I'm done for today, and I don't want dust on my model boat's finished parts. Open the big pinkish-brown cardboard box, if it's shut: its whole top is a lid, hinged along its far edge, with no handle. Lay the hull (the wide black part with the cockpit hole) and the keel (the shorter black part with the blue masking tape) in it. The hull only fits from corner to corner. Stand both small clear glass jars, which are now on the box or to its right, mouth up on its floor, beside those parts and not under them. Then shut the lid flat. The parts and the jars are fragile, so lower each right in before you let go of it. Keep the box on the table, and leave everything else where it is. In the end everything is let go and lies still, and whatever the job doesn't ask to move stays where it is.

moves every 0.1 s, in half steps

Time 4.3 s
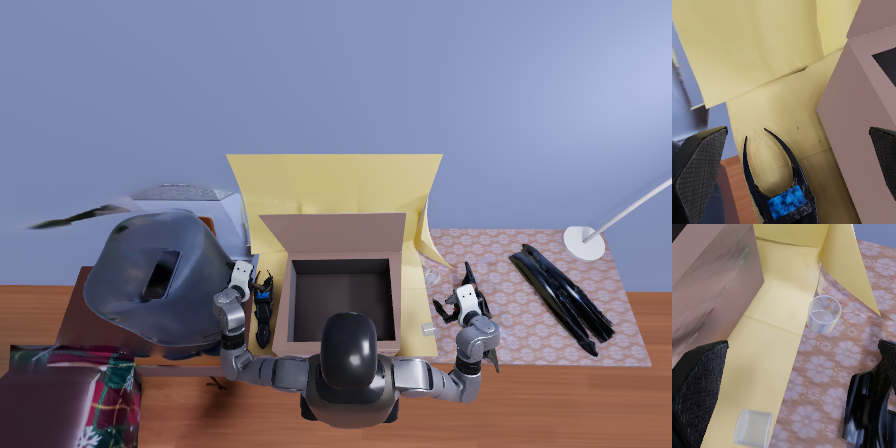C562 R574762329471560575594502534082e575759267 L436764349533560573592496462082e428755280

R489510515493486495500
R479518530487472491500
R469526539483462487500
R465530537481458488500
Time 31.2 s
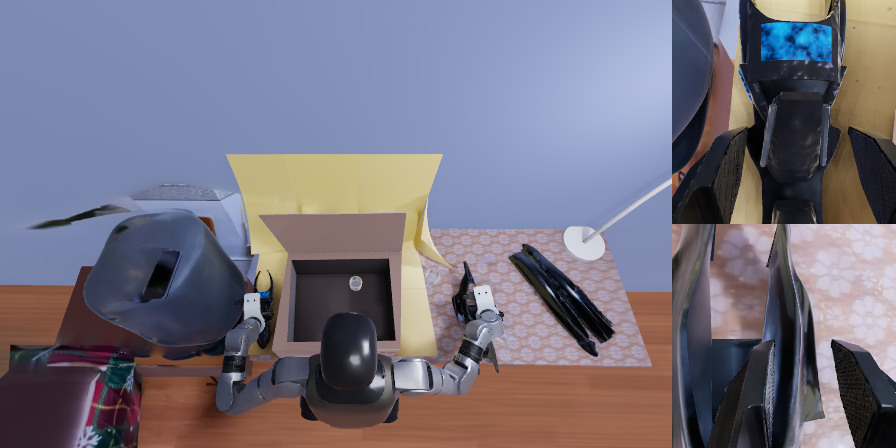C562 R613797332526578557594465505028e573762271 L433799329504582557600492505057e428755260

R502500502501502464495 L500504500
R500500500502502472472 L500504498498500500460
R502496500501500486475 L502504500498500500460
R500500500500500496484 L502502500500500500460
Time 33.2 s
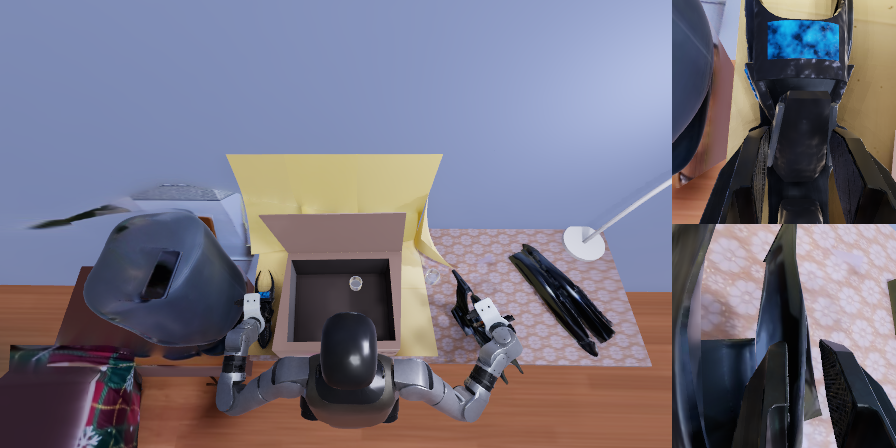C562 R605777323502568573584459535016e575756256 L433799328504582557600492505032e428754260

R431416492513458515490
R425412495513458515490
R412412508511460515490
R403416517509462515490e522460500
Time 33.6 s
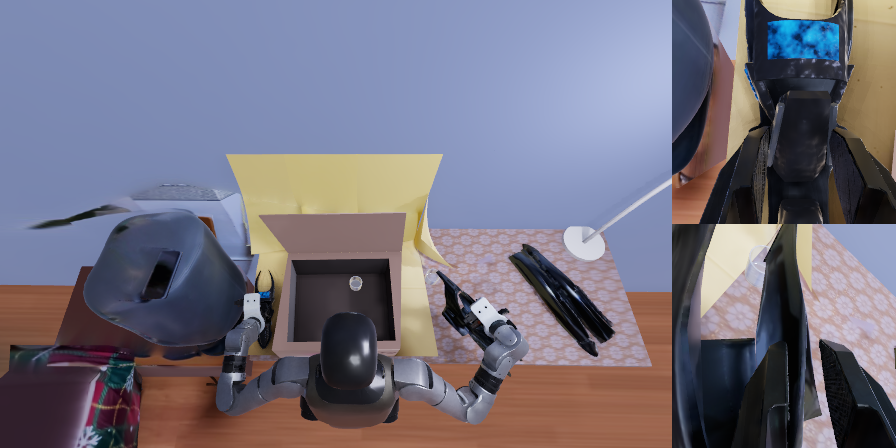C562 R594764323481563576577462551016e576754255 L433799328504582557600492505032e428755260

R408432526507470513490e522460504
R416450528505476516490
R422462531505482516490
R424470531503486512490
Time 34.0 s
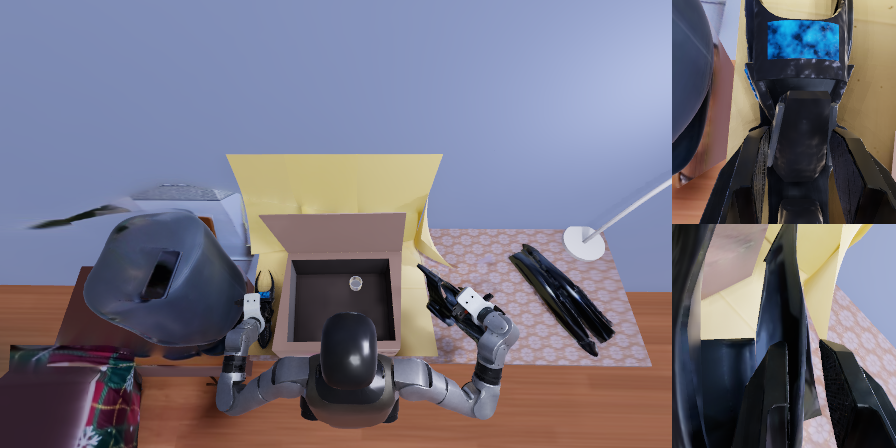C562 R577752329465557574569463562016e580748259 L433799328504582557600492505032e428755260

R425478533503488510490
R425484533503488510490
R452492520501492508490
R452498520499494508490
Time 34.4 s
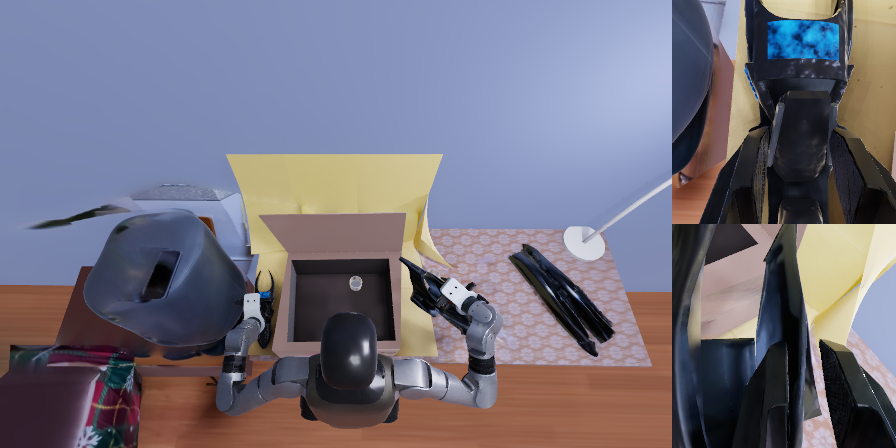C562 R566749335458554573566464565016e581747264 L433799328504582557600492505032e428755260

R442498527501496508490
R425496533505492508490
R451504518501496506490
R451506516498496504490
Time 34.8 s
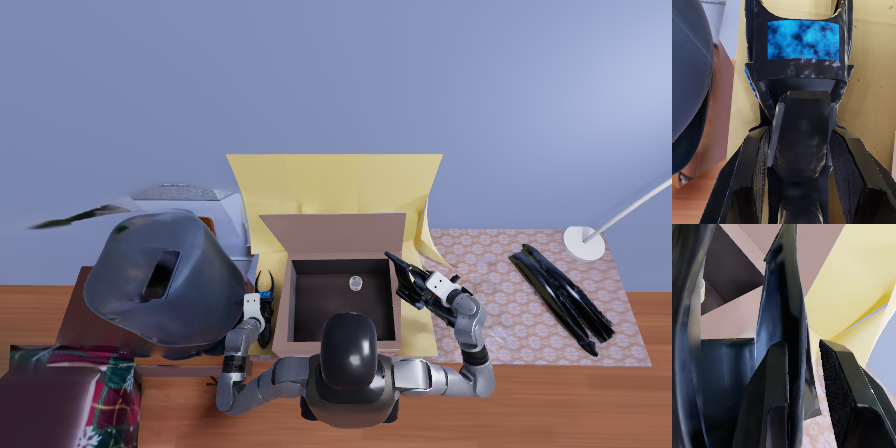C562 R556748339454551573565463566016e582748270 L433799328504582557600492505032e428755260

R442504523501496506490
R424500529503494506490
R449508517498496504490
R449506509496494502490
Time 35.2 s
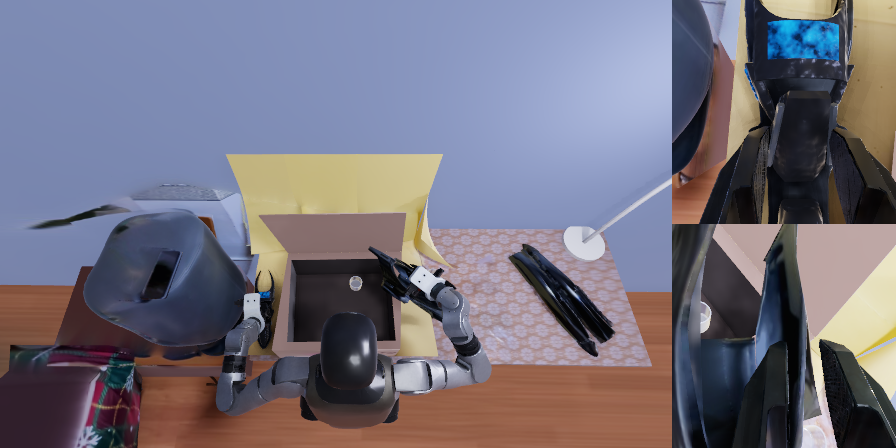C562 R545747344451548573563461567016e580748279 L433799328504582557600492505032e428755260

R438498507498492502490
R422490509500490502490
R423490495498488502490
R426488484496484500490e485480556
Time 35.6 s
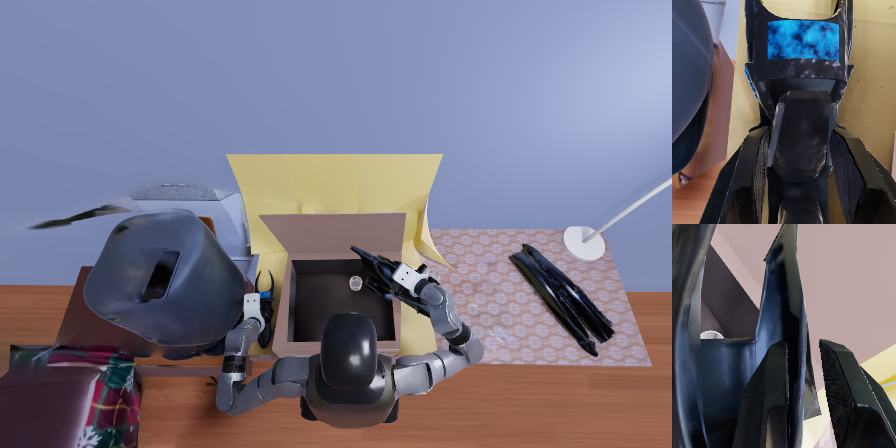C562 R532743345446545571558459570016e578747289 L433799328504582557600492505032e428755260

R426486478496482498490e481474558
R452496482494488499490
R450494482496486498490
R442488481498484498490
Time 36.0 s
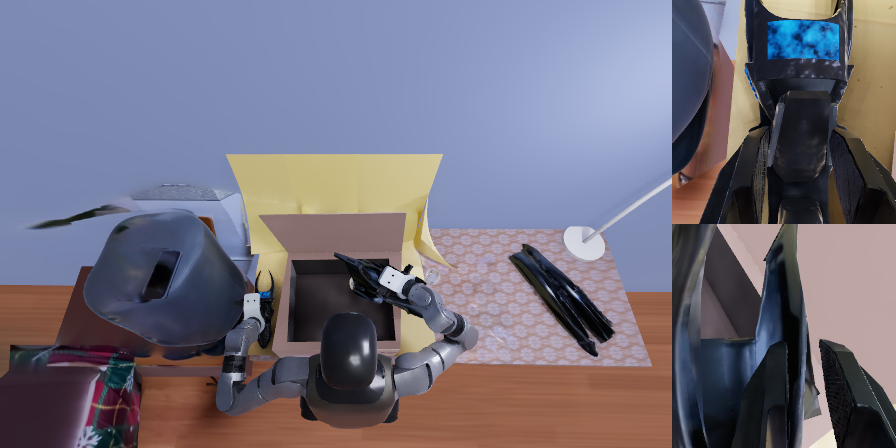C562 R521740342440545566551457575016e574743297 L433799328504582557600492505032e428755260

R426476476502480498490
R454496482496488496490
R452500482494488499490
R438492483498486500490e477470530
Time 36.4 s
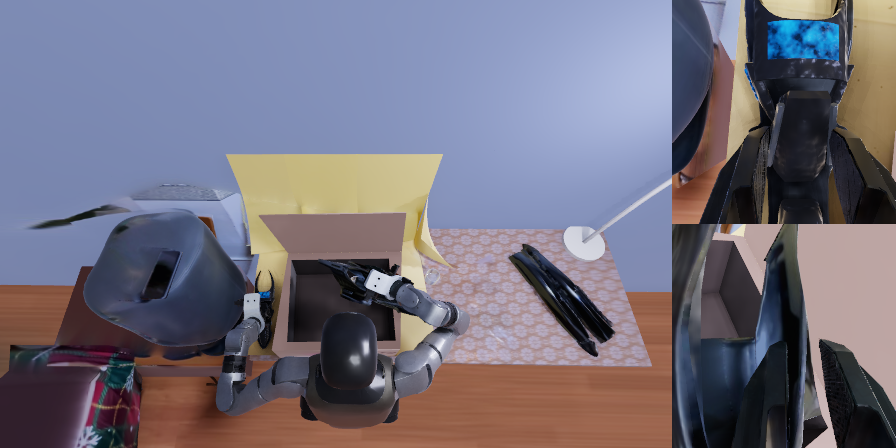C562 R511737339436544563543454577016e569739305 L433799328504582557600492505032e428755260

R420482477500480500490
R418492479498486500490
R416498481498490504490
R422506483498494504490e472460523
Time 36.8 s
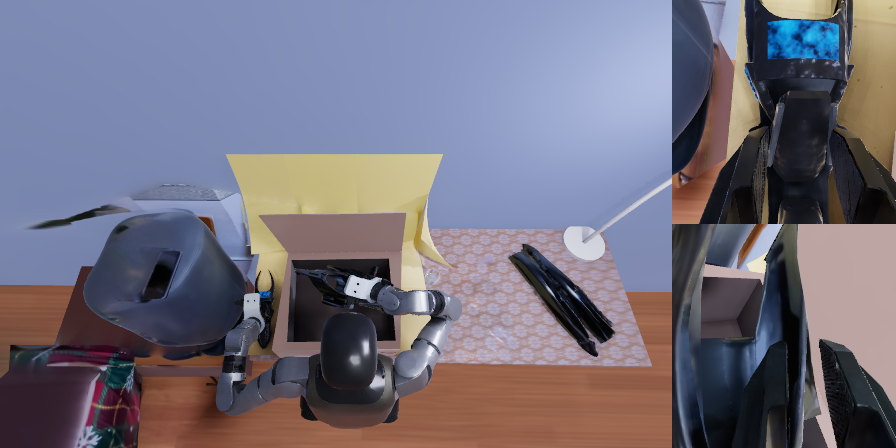C562 R497735335431542558536450579016e564732311 L433799328504582557600492505032e428755260

R445504489e485464511
R457510496
R459516496496502504490
R462514499500504504490
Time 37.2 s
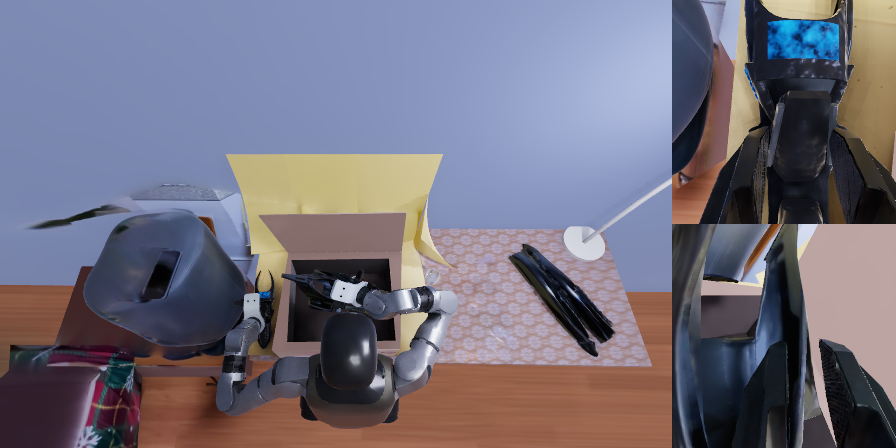C562 R489737334430541558536451579016e560729314 L433799328504582557600492505032e428755260

R470510501502506504490
R476506502
R480502502e488488505
R482500502500504504490e490486505
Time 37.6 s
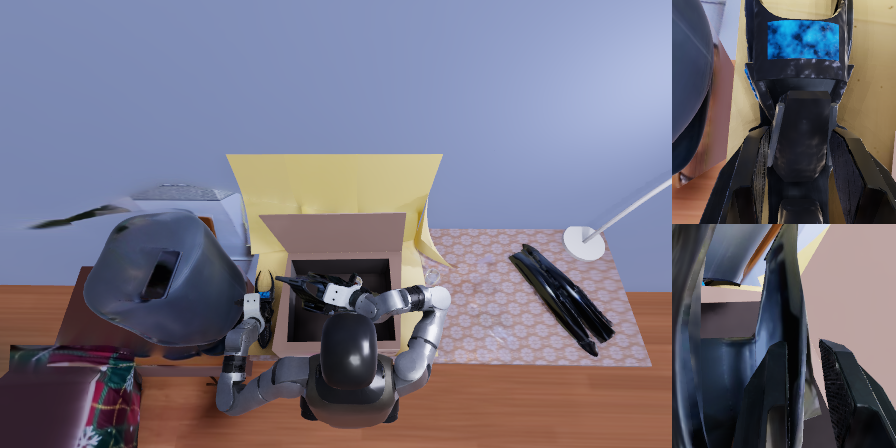C562 R485740333431541560538450578016e556729315 L433799328504582557600492505032e428755260

R484498505502504504490
R484500503
R484496503502502504490
R486494503
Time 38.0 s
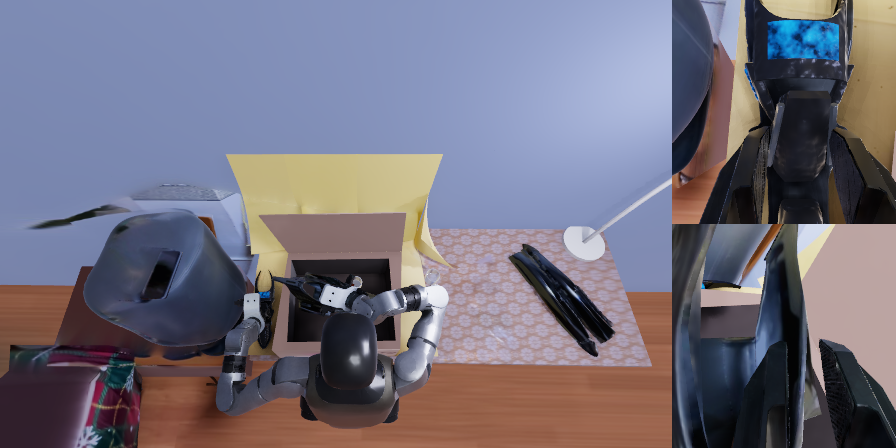C562 R483741333431540560539450578016e555729316 L433799328504582557600492505032e428755260

R490492505
R495492507
R495490507
R494490505
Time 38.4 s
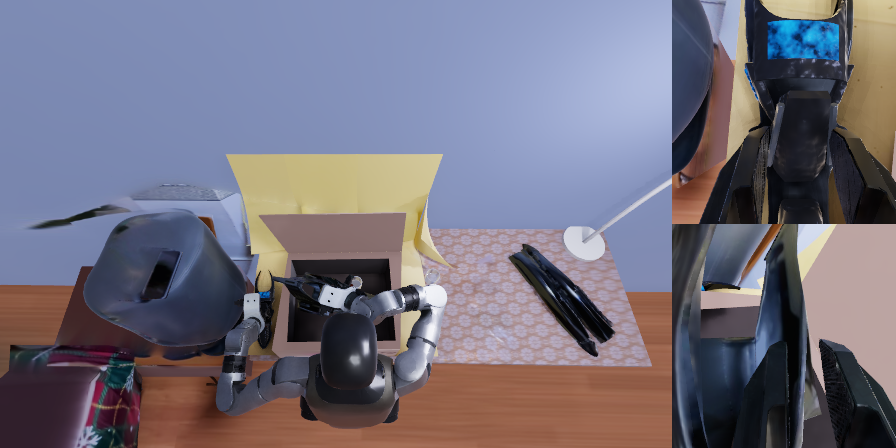C562 R483741333431540561539450577016e554729316 L433799328504582557600492505032e428755260

R494490505
R496490504
R496490504
R496490504
R496490504
R496490504
R496490504
R496492504
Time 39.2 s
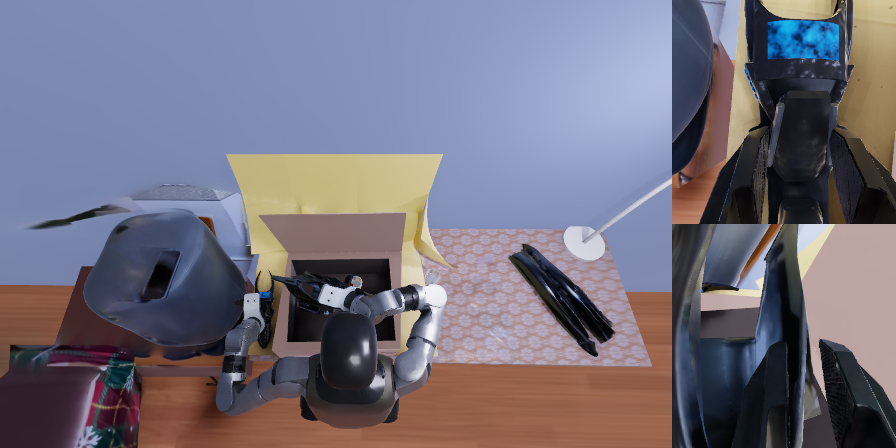C562 R483741333431539561540450577016e554729316 L433799328504582557600492505032e428755260

R496494502
R498496500
R498496500
hold
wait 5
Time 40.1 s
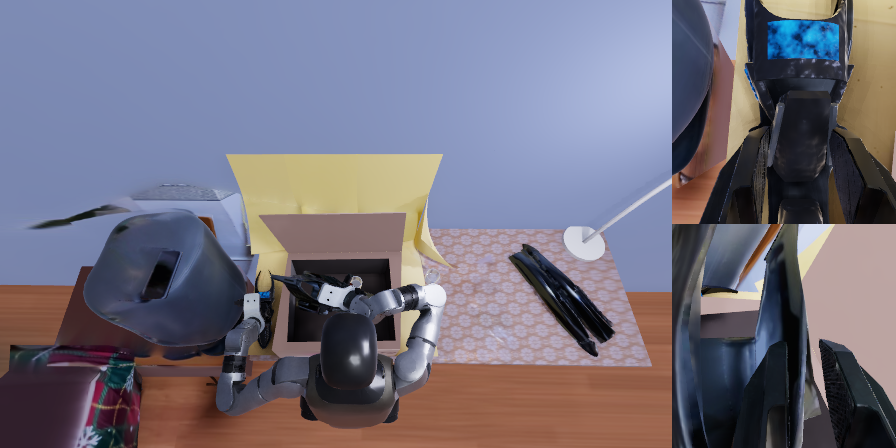C562 R482740334431539561540450577016e553729317 L433799328504582557600492505032e428755260

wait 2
R500530502504514496490
R501560506507526491490
R500568502505522490490
R509570511501526486490
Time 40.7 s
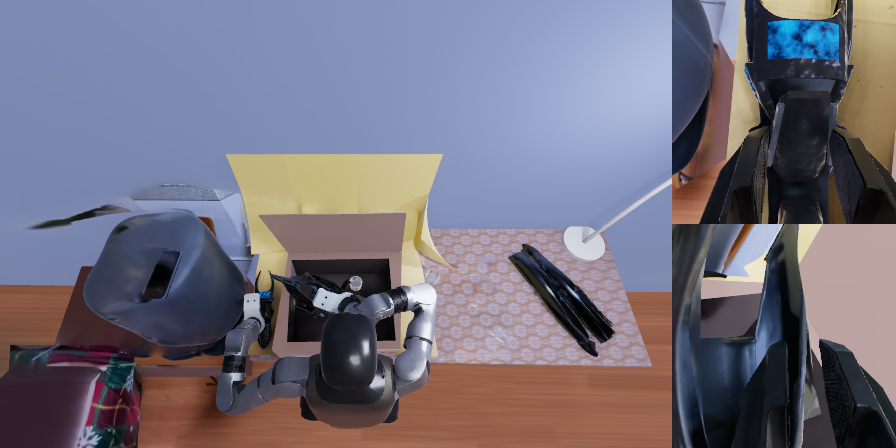C562 R482748334441539570547446570016e548733318 L433799328504582557600492505032e428755260

R510572519499532484490
R507560515497526486490
R516566519493524489490e488516499
R520572520491524491490e498522496
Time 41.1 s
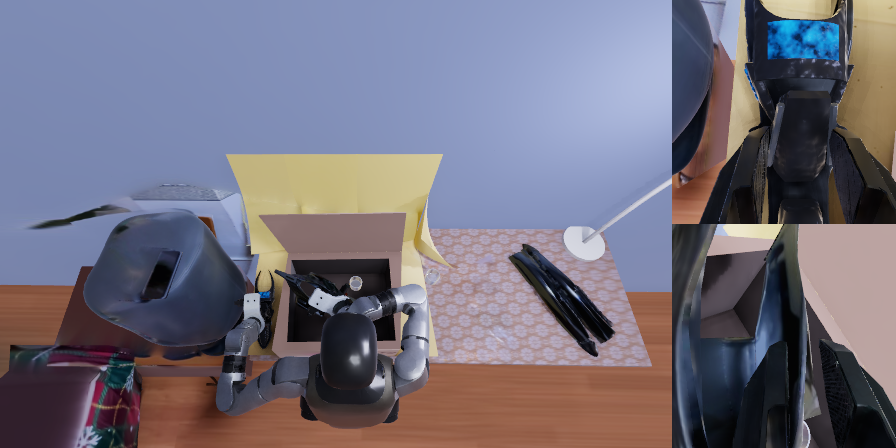C562 R483759337456545577554445563016e544737318 L433799328504582557600492505032e428755260

R515562515491520495490
R519560514491516495490
R524564518491514495490
R519556514492510497490
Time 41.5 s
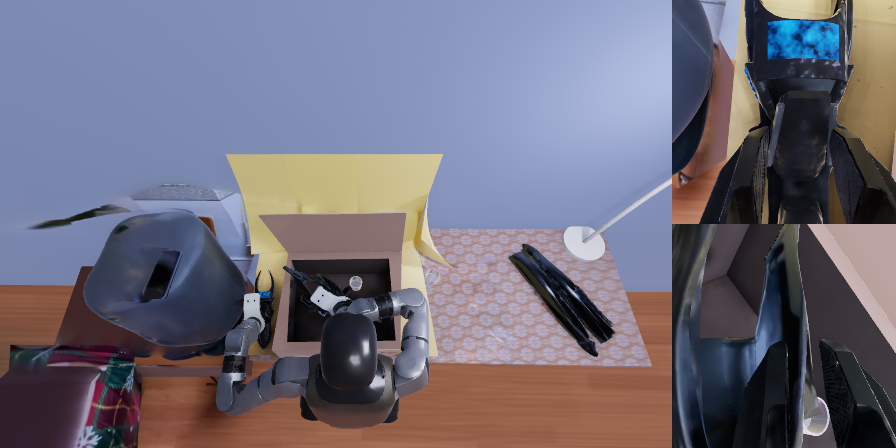C562 R487771340466552579560447561016e545743316 L433799328504582557600492505032e428755260

R521556514491508495490
R523564514490508495490
R521556510490506495490
R514552505489504491490
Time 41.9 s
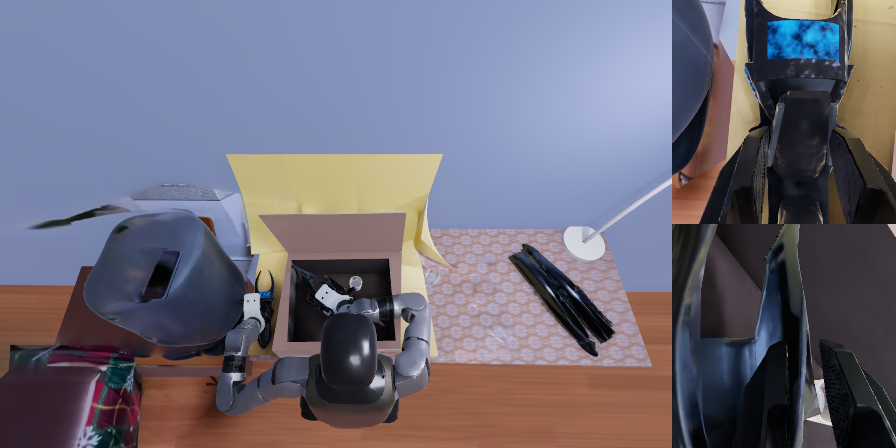C562 R491781343472558577562449560016e546746315 L433799328504582557600492505032e428755260

R510550499487502487490
R508542497489500487490
R504538496489498487490
R501536494489498489490e488516495
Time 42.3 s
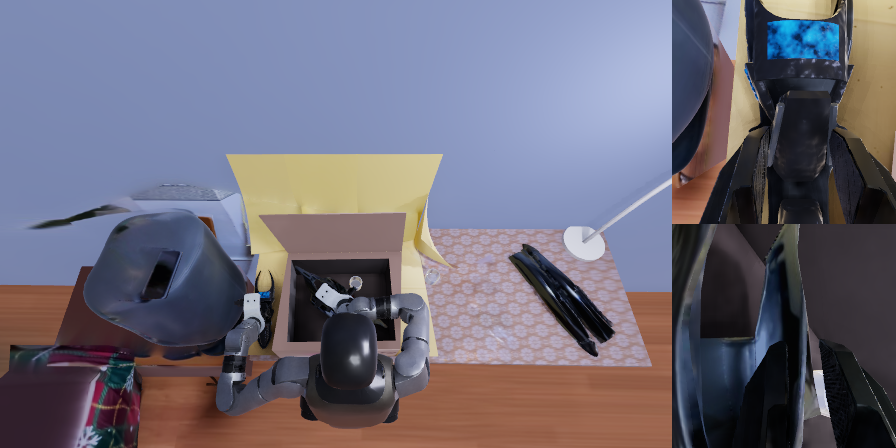C562 R492787344478564574559449562016e545748314 L433799328504582557600492505032e428755260

R501534494491498489490e488516495
R499524494493498493490
R500516500497498492490
R498516496495498494490
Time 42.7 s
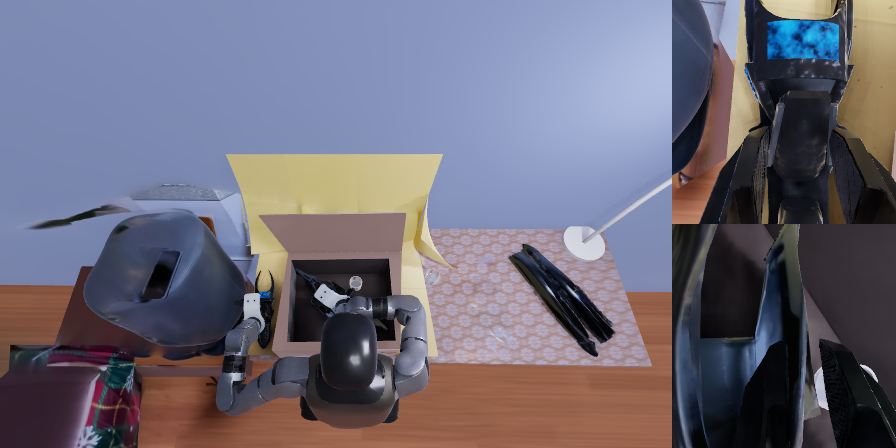C562 R492792343481568571557449564016e543749314 L433799328504582557600492505032e428755260

R498516496495496494490
R496516496495496494490
R496516496497496494490
R498514498497496494490
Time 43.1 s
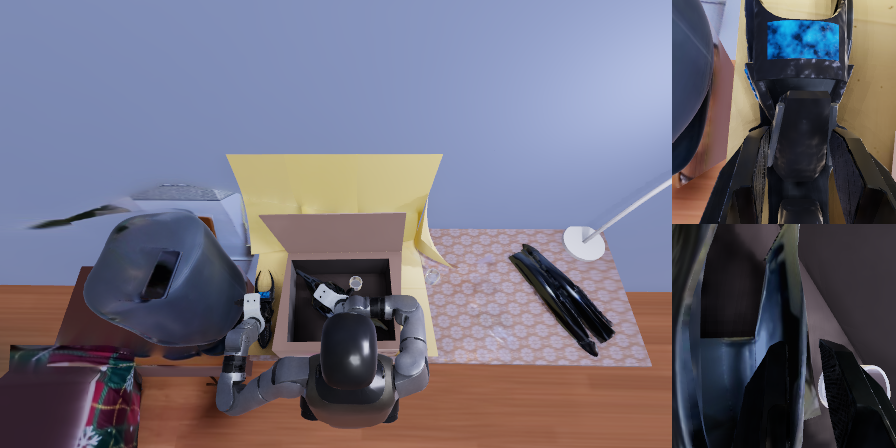C562 R492794344484571569556449565016e542750314 L433799328504582557600492505032e428755260

R498510496498496496490
R497504494
R497502494
R495500494
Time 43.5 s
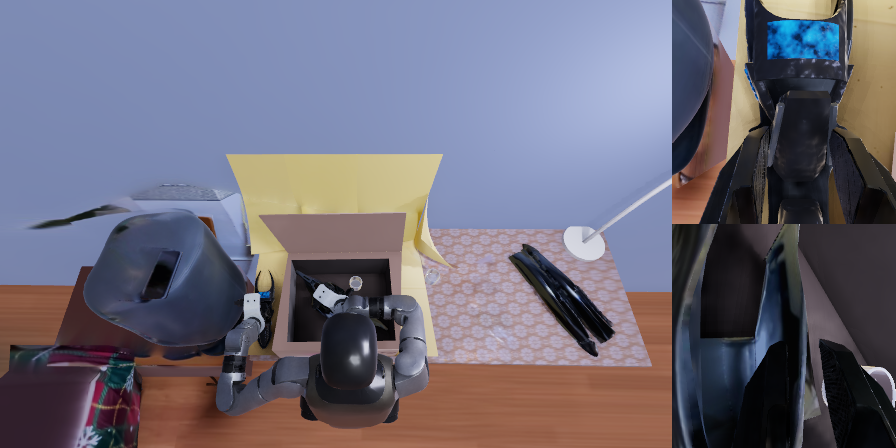C562 R492795343484571568555449566016e541750314 L433799328504582557600492505032e428755260

R495500494
R497500494
R497500494
R497500494
R495500494
R497502494
R497500494
R497500494
R497500494
R497500494
R497500494
R497502494
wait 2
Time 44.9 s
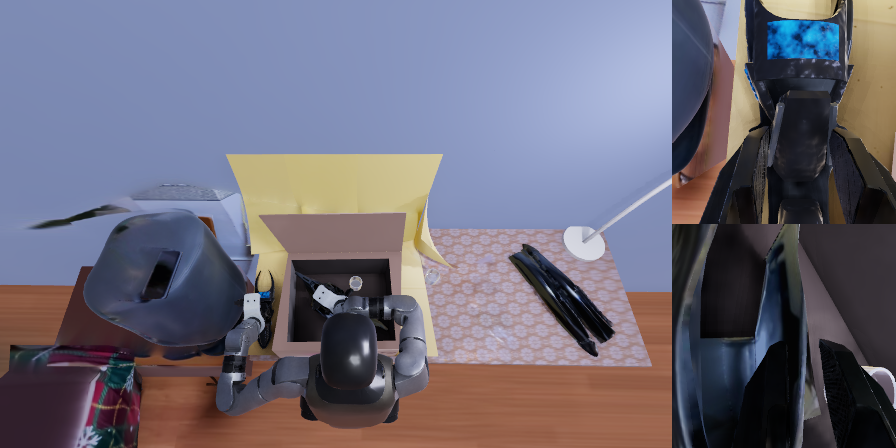C562 R492795343483571568554449567016e541750314 L433799328504582557600492505032e428755260

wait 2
R498500500500500500514
R498500500500500500511
R500500500500500500508
hold
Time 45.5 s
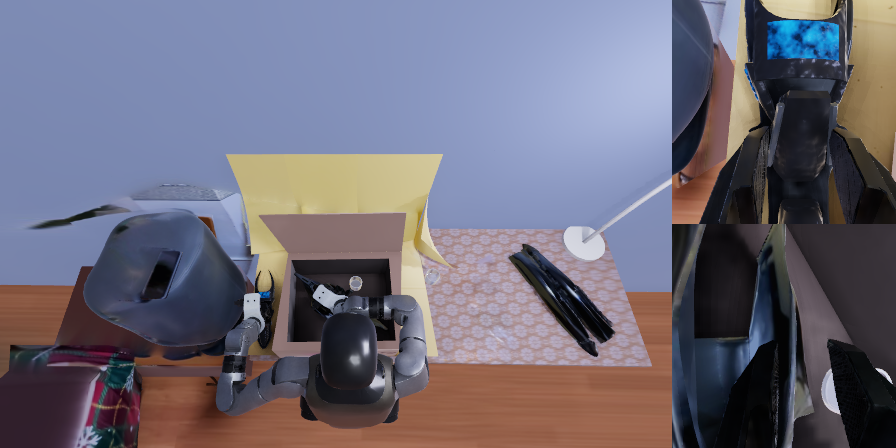C562 R492795343483571569554449566025e541749314 L433799328504582557600492505032e428754260

hold
hold
R495496494493498509500 L500470498504506496490
R493488491487496517500 L499440494507512491490
R491484491488496521500 L498430498511514491490
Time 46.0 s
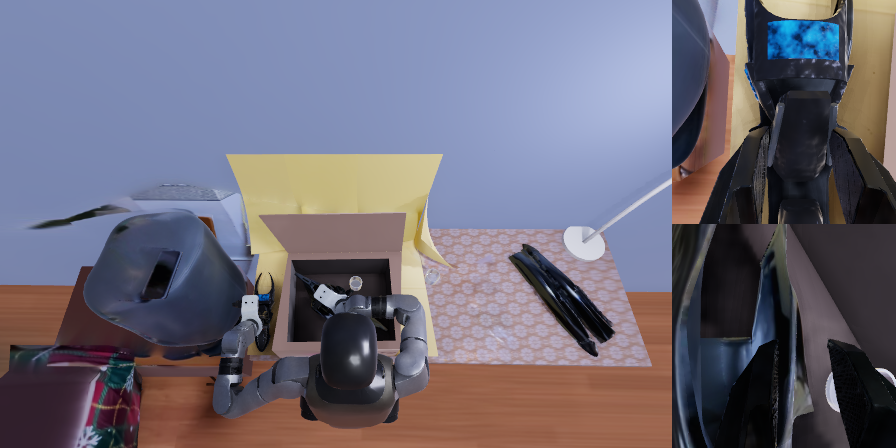C562 R492794342479573565556454569025e543749314 L433795326508583555599489501032e427751259

R491476491490496521500 L499414512519514490490
R489470491492496523500 L501410514521516490490
R491464491492494525500 L499400514523518490490
R491474495496496518500 L499426514520512494490
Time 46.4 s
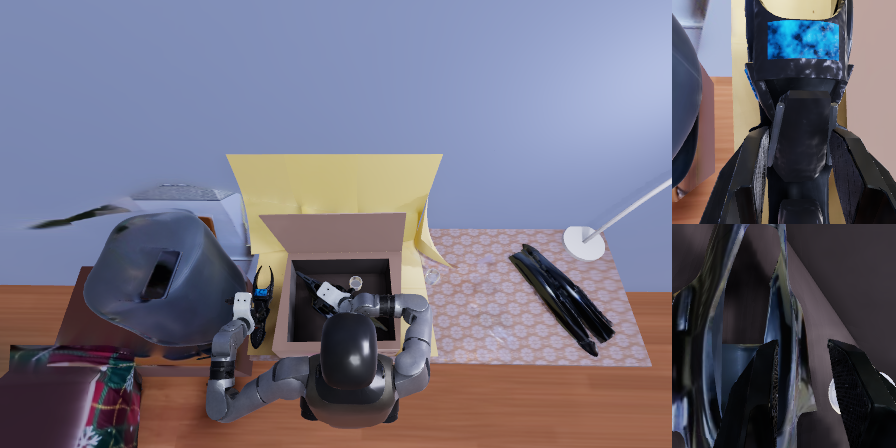C562 R491789341468572562559464573025e548748314 L433783326519577561598483491032e425745256

R491472495496496518500 L507428509520512494490
R491466495496496522500 L519420506521516492490
R493460495496496524500e529502489 L524408504523520492490
R463442515496508522518e482500506 L538398503527526492490
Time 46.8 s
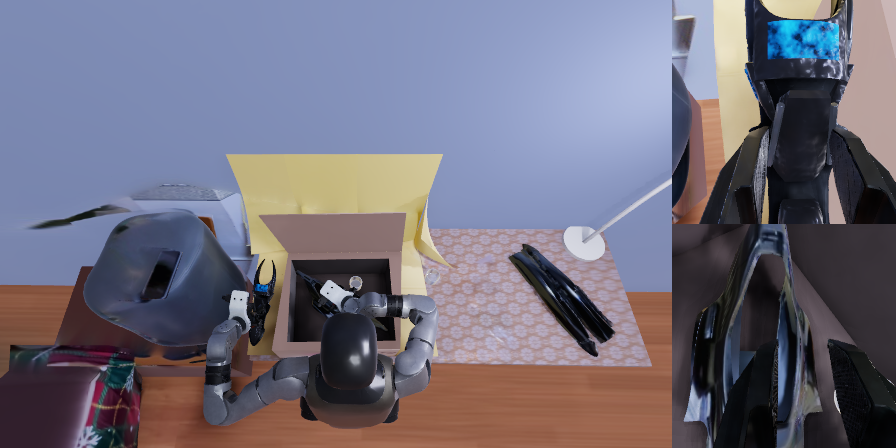C562 R489784341458569559561473575030e551746313 L436771326529569566596479479032e425743255

R437424540496522518518 L552392497531530489490
R460410552488528523531 L566396492531534487490
R503408558484528526523 L572404492529536487490
R544430544485520529520 L568426492525532488490
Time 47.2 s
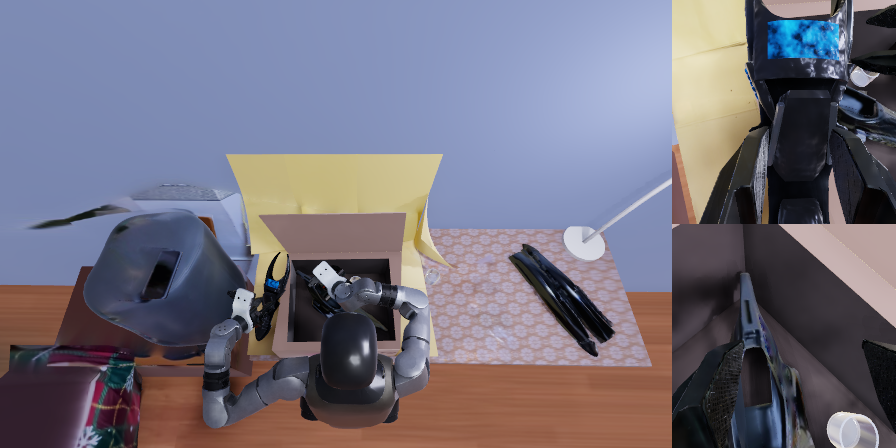C562 R484769349457566562574485566066e547743316 L447756324547556568588477458032e425741254

R561452527487512529510e557514481 L562440497523528490490
R574468518489508529505e565526468 L556450499521524488490
R543472510496502518500 L536462503517516492490
R549474512501506514500 L538468501515516493490
